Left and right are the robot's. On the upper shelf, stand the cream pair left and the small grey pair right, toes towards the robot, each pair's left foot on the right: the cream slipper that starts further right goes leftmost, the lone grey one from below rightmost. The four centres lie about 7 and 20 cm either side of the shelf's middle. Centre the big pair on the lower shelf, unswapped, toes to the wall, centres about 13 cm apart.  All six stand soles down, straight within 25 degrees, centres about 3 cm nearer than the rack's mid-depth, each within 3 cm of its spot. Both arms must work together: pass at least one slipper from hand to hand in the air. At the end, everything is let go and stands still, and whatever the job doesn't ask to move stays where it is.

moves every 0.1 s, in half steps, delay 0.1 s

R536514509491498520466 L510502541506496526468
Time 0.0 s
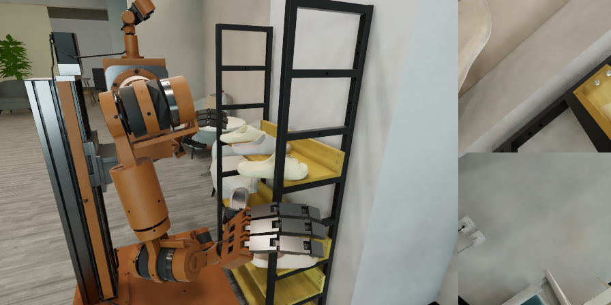C520 R540609394588535532466499594114e455609363 L476609602573562529557421524121e412605567

R573528517480498540466 L523504577515492552468
R579532523475496545506 L529502583514486555507e473502537
R575530520475496545500 L529494571508482549500e469504530
R572530520474496546500 L523494563512478547500
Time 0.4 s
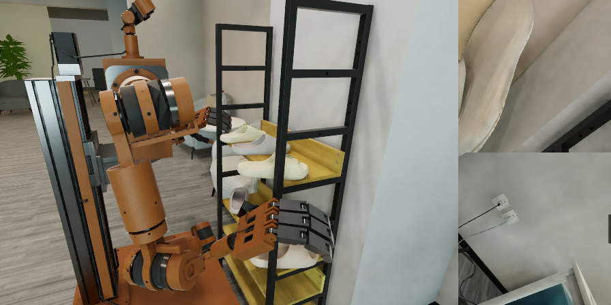C520 R553615398574561527464503593080e455608357 L481608617547579539578442524090e409605573

R569528522473494544500 L519492559513478546500
R564526522472492542500 L515494556514474543500e482498525
R559526521472492540500 L515496552517472541500e477500523
R553524519470490539500 L510502545521472539500
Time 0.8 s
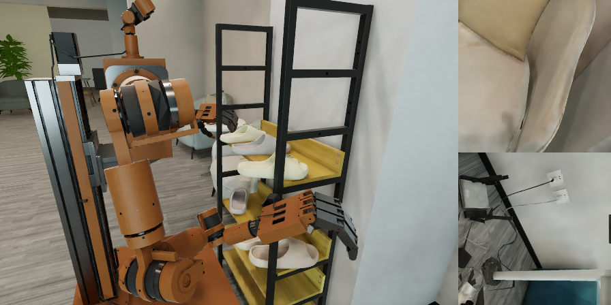C520 R567621402549586513458510590080e456606351 L485607629512585552588467535090e406605577

R549522520470488539500 L509506543524470537500
R542520519469484537500 L506512541528468532500
R536520518468482536500 L503518536531468528500
R531518517467480531500 L495524531532468523500
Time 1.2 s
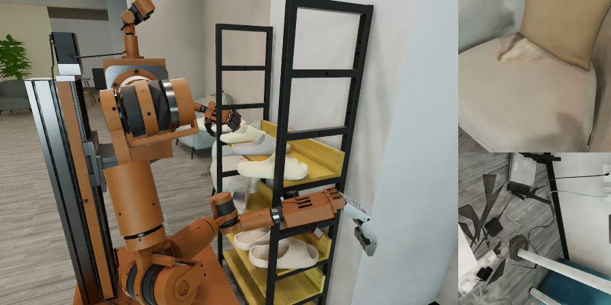C520 R576626406522597492446518582080e459605347 L486609638478572566585481549090e405605576

R527516519466476529500 L488528530536468521500
R522518517466472525500 L488528530538468512500
R516518516468470521500 L493528527541470506500
R513520513468468517500 L501526506542474500500
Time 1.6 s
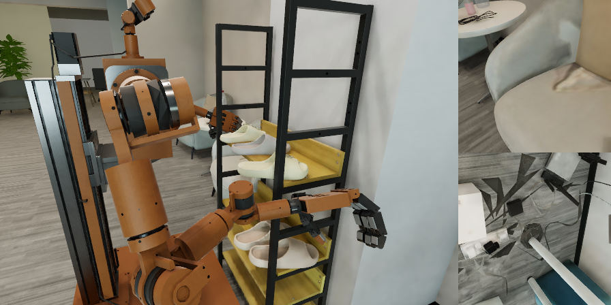C520 R581631408505594467428526565080e466603343 L484614645454547575575474561090e402607562

R512522512467464515500 L510524485543480498500
R509522511469462511500 L517522469538488494500
R504526514471460510500 L527516459537494487500
R503528510470458504500 L528518458531498486500
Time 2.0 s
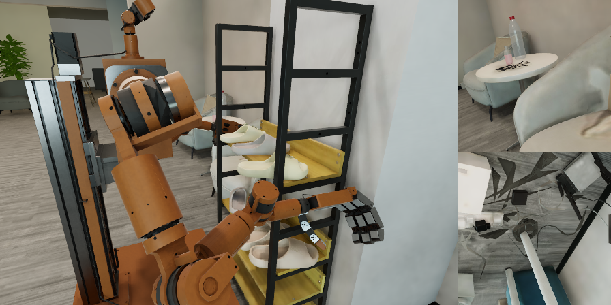C520 R583637411510582444410531531080e481594330 L488619640446521581565450556090e390607545

R502528508473458502500 L532510460530502484500
R495532503475456496500 L521512464527506486500
R489534502479454492500 L514512468521508488500
R475538496481454488500 L498516473521514485500
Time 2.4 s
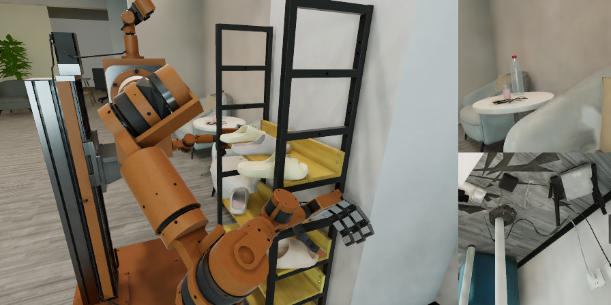C520 R582643413528572436406535498080e490585321 L492622633450511586562435544090e376606555

R464540491485454483500 L486514480523518479500
R447538481494458478500 L478512490525526476500
R435534473502464476500 L474510495526532473500
R409532468510472473500 L471506487526540477500
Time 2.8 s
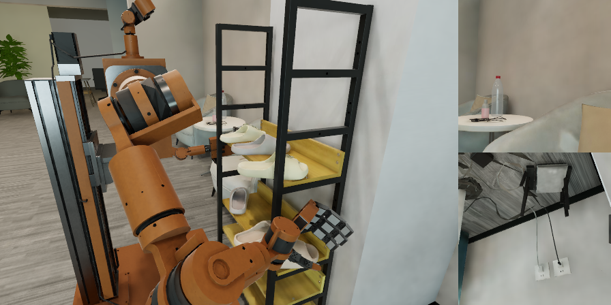C520 R572651409561559447421549464080e475585317 L487628629468503595555419521090e364597590

R398516470518480471500 L472506480523544479500
R388510476518488475500 L466512474520546483500
R381500492522492478500 L463514469520548486500
R387492506520494479500 L464512459517550490500
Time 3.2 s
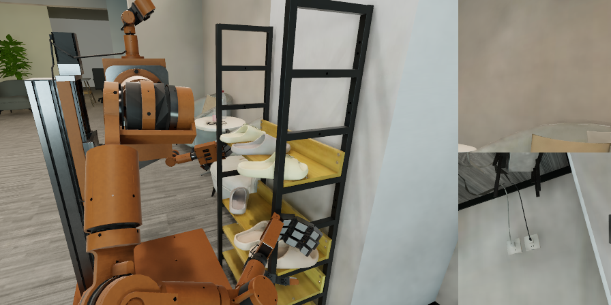C520 R552654404576551460436566462080e453589320 L481630625497492600547412495090e363589605

R387490518519496482500 L467512452515552494500
R397484543520498483500 L463502445513552495500
R410478563520498483500 L460498445510552497500
R428476582519498484500 L453494444506552499500
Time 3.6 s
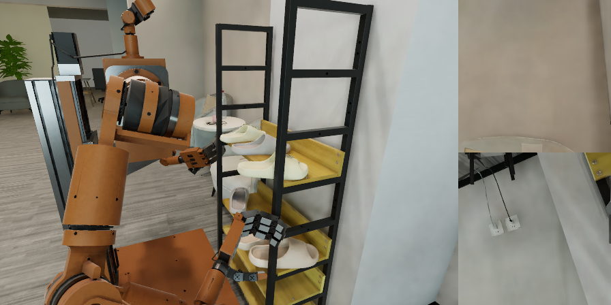C520 R529652411584544469447580470080e438591327 L472632614533482593536412470090e365584611

R443474592520498486500 L446486441506552499500
R444470598518498487500 L449480426501554497500
R447466599518500487500 L453478414496554498500
R444466598518498487500 L467472401492550498500
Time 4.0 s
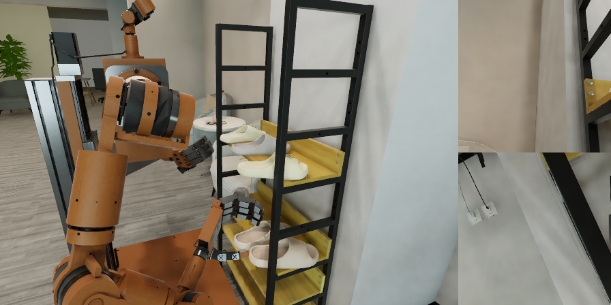C520 R516646430589539475456588481080e431596341 L460629600566480573520412457090e367580616

R444468594516498488500 L480470393489546497500
R443464597514498489500 L486464390486546497500
R443464597515496491500 L483462389486546497500
R454458595515496491500 L492478440493524497500
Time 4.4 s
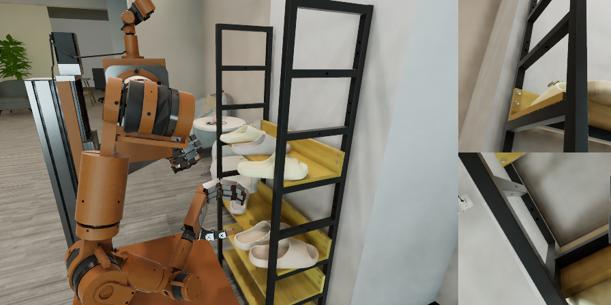C520 R503640450592534481464593490080e427600356 L455622578587484547504408461090e370579618

R464450596514498489500 L502494485
R474440597514498489500 L504500495
R480434596515498491500 L503500498
R481432593515498491500 L503500498
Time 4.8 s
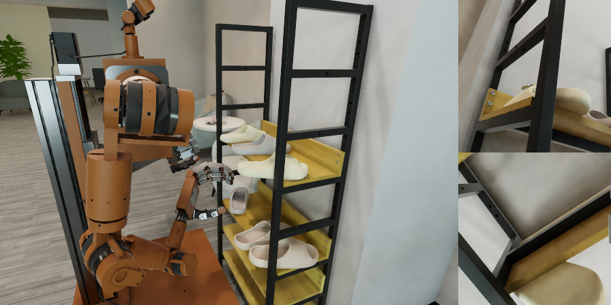C520 R495627473595528486472596501080e427601372 L454620573590484541501407463090e371579617

R478430592515496491500 L505500497
R482430590515496491500
R483428592513496490500
R490428592511498491500
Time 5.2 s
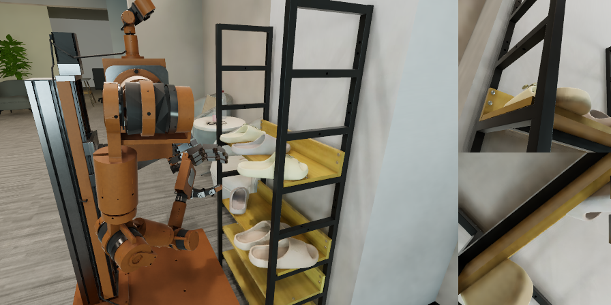C520 R490613492597523492478597510080e430601386 L454620573590484541501407463090e371579618

R498428590512498493500
R506424592512498493500e537496566
R508422591509498492500e542494563
R505454551505500497500
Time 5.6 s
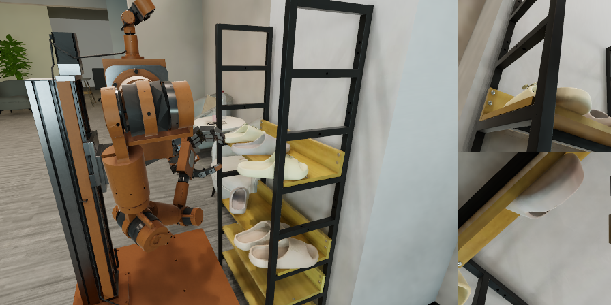C520 R490598512598518495483597516080e434600399 L454620573590484541501407463090e371579618

R502486511
hold
R503498498
R503498498
hold
R538496501
R571494502
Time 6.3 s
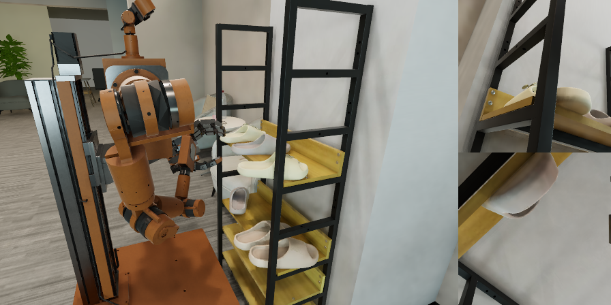C520 R491596514598518496483597517080e437600402 L454620573590484541501407463090e371579618

R583492499
R582492500501498497500
R547494500501498497460e539510495
R513496499500500500460e515506494
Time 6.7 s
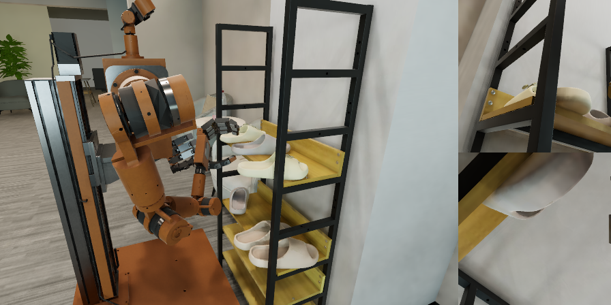C520 R507594514598518496483597518057e445602403 L454620573590484541501407463090e371579618

hold
R500500500500500500494
hold
hold
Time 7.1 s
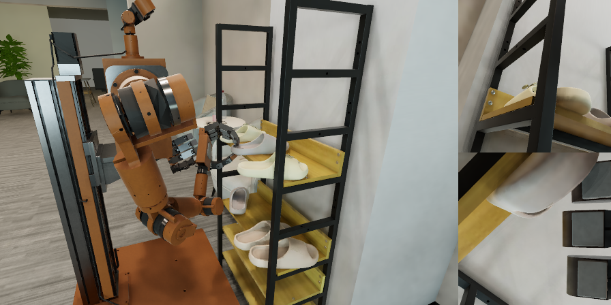C520 R508594514598518496483597517036e447602402 L454620573590484541501407463090e371579618

hold
hold
hold
hold
R500500500500500500466
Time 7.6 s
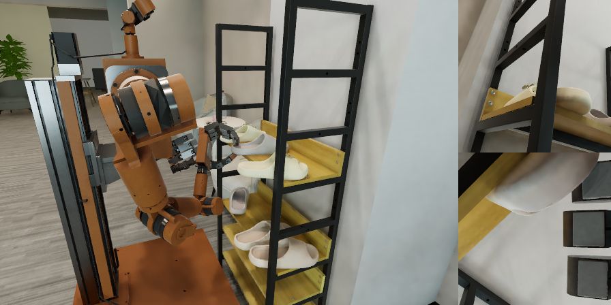C520 R508594514598518496483597518035e447602402 L454620573590484541501407463090e371579618

R500500500500500500466
hold
hold
hold
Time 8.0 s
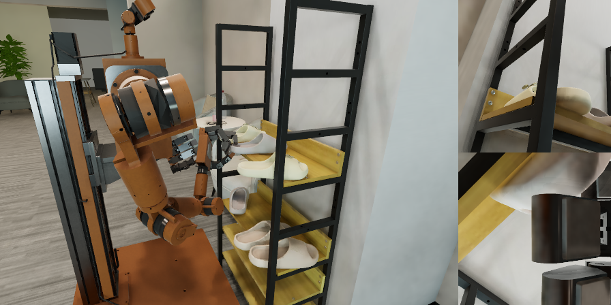C520 R508594514598518496483597518000e447602402 L454620573590484541501407463090e371580617

L485496471478496494500
L471492443456490489500
R492478498 L471488429448492487500
R485454498 L479484426448494487500
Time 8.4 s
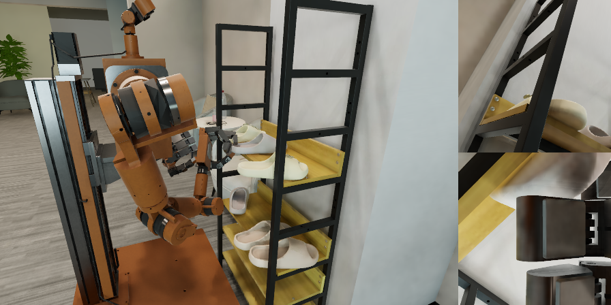C520 R508594514598518496483597517000e447602401 L451619565587488547497402482090e372588608

R482448497 L504472414451504485500
R482450497e488508472 L525464406456514484500
R488468488502488496500e525518460 L538448403458524483500
R498488480506476494500 L544440406463532485500
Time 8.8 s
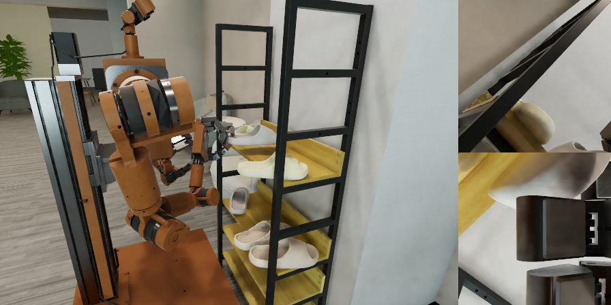C520 R504583513598518498483597518000e444604396 L452613547589496545487402517090e379600588

R500492472507468491500 L548436413470536488500
R499492468507462491500 L550432419475538489500
R500496461505460492500 L549428422479540492500
R498498457503460493500 L547424423482542492500
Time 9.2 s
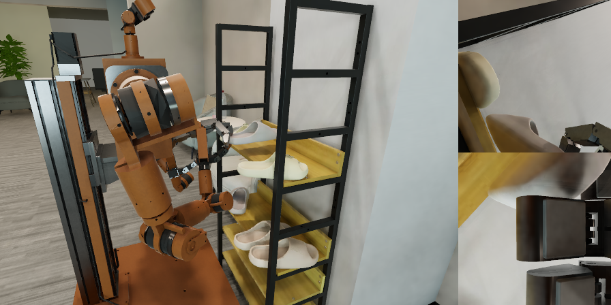C520 R503582506595513528482597517000e457608384 L464598527599496516489411543090e395604577

R496500454502462496500 L540424430487546494500
R496500451502460499500 L534424431489550493500
R494498448500460500500 L525426436491550493500
R493496446497460499500 L519428438495550496500
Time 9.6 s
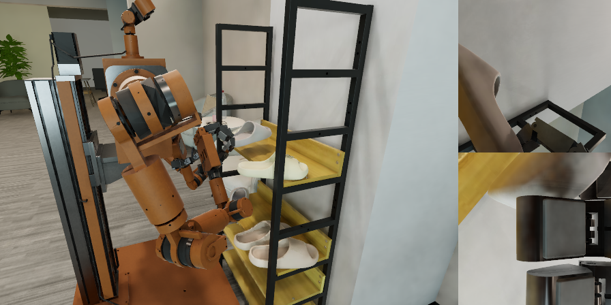C520 R502582498585512552479597513000e469608375 L470584513598492483502415552090e407602573

R493494441497460499500 L502436445502550496500e569470522
R491488438500460500500 L486440453510550497500e568462541
R494482439498460501500 L465450465516552500500
R497476441498460501500 L450460479520550502500
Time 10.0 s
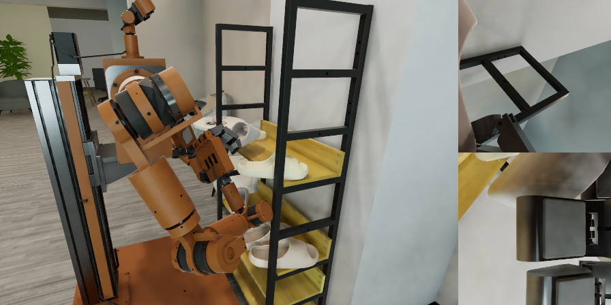C520 R500581485564513575475597504000e480606366 L469571501584492447520413545090e420596577

R500472444498462501500 L472480491512526500500
R500468444498462501500 L495494499504506500500
R502466441499460503500 Le527480507
R504466440498460504500 Le534474506
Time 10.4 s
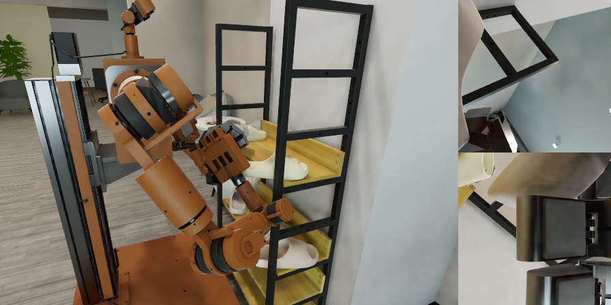C520 R499575473539516591474596494000e491603361 L464567499575497433527410534090e426590585

R510464438496460505500
R513464439496462505500
R515462440497462507500e534484506
R513464443495462508500e528486511 Le536472502
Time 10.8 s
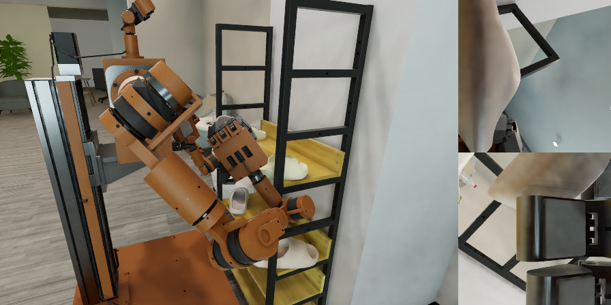C520 R500568460509520598473595482000e501598360 L464567499574497433527410534090e429588586

R515466447494464510500 Le540470502
R515468447494464513500
R515476451492464514500
R517482455489466516500
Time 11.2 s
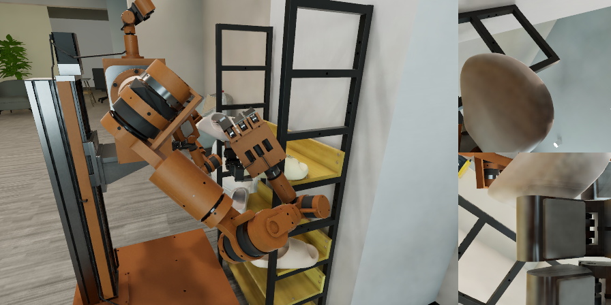C520 R503561449479525594472591469000e506595362 L465567499574497433527410534090e433585587

R521484457488468519500 Le530476496
R522486459488468519500 Le530476496
R514492477493482511500
R504496495
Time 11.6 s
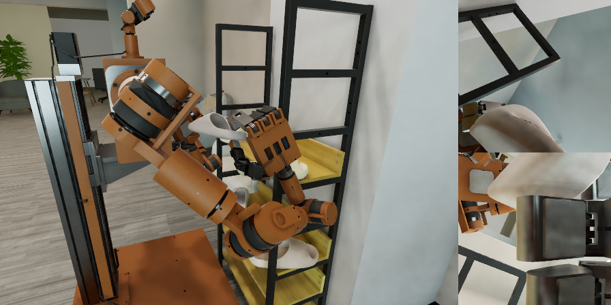C520 R507559440455529584470584455000e509593362 L464567499574497433527410534090e436583587

hold
hold
hold
hold
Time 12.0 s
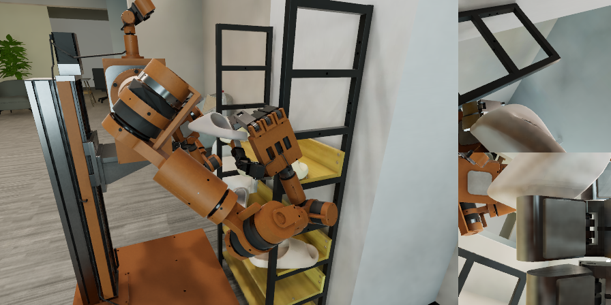C520 R507558440454529584470584454000e509593362 L464567499574497433527410534090e436582587

hold
hold
R499498498497504502500 L512490474503496498500
R497496499491508505500 L527480447507492496500
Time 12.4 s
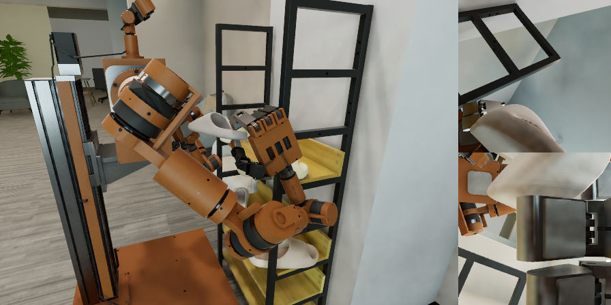C520 R507558440454529584469583454000e509593361 L465567498575498434527410534090e437582585

R497498499493506504500 L537480441505496497485
L540484446502500499485
L530486464500500500483
L518488480500500500479e523484479
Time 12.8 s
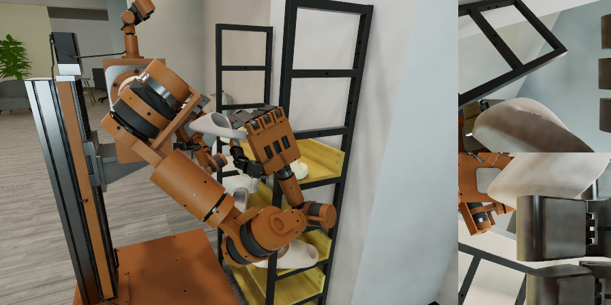C520 R506558440456531584466581452000e507593358 L472563486576498435525409532051e442580579

L513494490500498500489e520482490
L507494496500500500484
L502496499500500500465
L500498500500500500462
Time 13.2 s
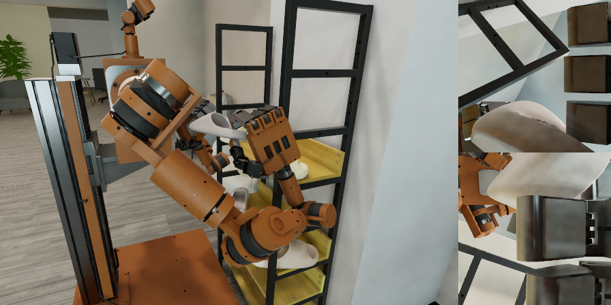C520 R506558440456531584466581452000e507593358 L474561486577498436524409532000e444578577

hold
hold
hold
R501500497500500500518
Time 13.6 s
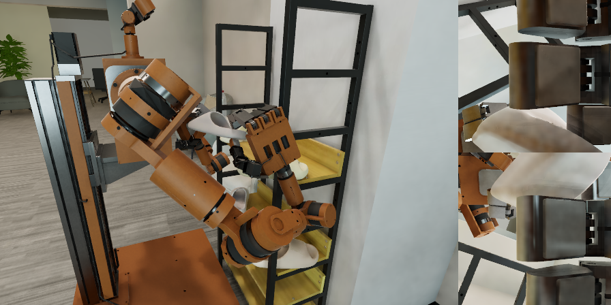C520 R506558440456531584466581453000e507593358 L475561486577498436525409532000e444578577

R501500497500500500518
R502500499502500499523
R503500498500500500516
R509500488500500500525
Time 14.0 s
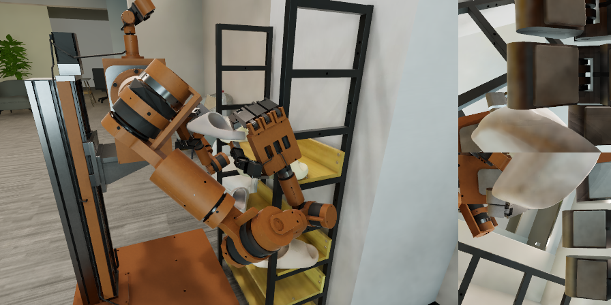C520 R507558439456531584466581453035e508593357 L474562486576498435525409532000e444578577

R514498480500500500519 Le511490498
R531496458500500500523 Le512488497
R546498440500500500518
R556496430502502499511 L517516497504482495500
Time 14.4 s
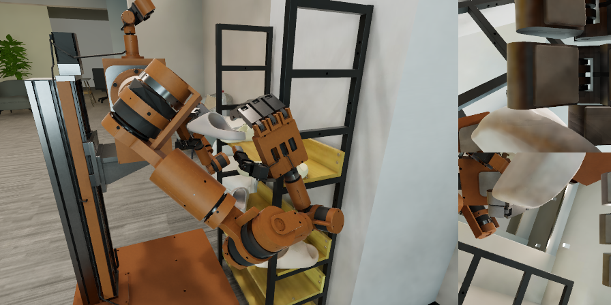C520 R511558433455531584466581452074e509592355 L474562485576498435525408532000e445577577

R556496427 L532532495509466492500
R533496457 L533528497510464489500
R511498487 L534520498507462489500
L536508497503462489500
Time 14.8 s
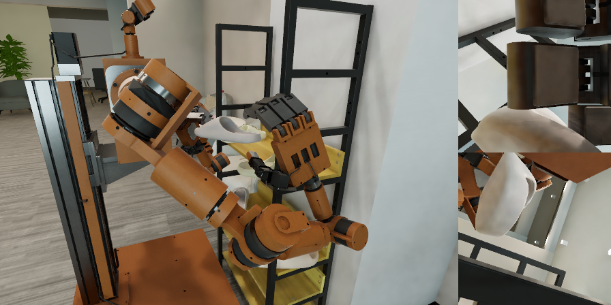C520 R520557422456530585466581453081e511589352 L480566485589495455511406532000e445578577

L538500498503462489500
L547498500502460492500
L552498502502460496500e489512497
L556506504506462499500e488512503
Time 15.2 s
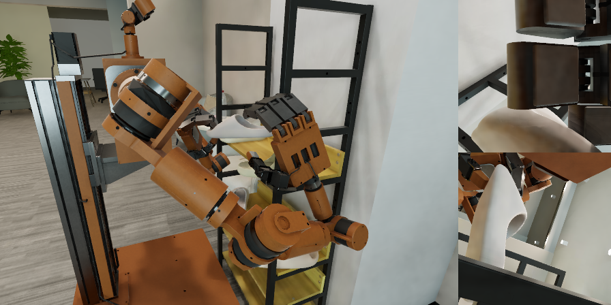C520 R520557422456530585466581453081e511589352 L490566485598490483495405531000e443579576

L560512506509462499500
L555526502511462503500
L547538497511462507500
L539542495509462511500
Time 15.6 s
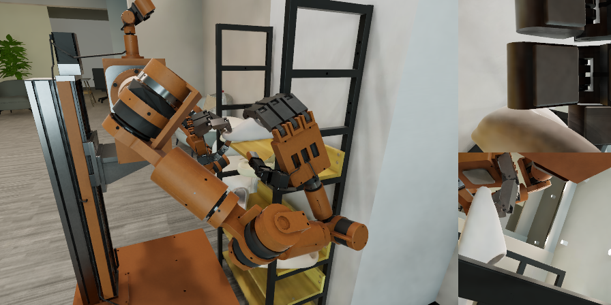C520 R520557422456530585466581453081e511589352 L503571486598491515488403520000e440583576

L534540494507462512500
L530534496509462511500
L528528500509462511500
L527526502509464511500
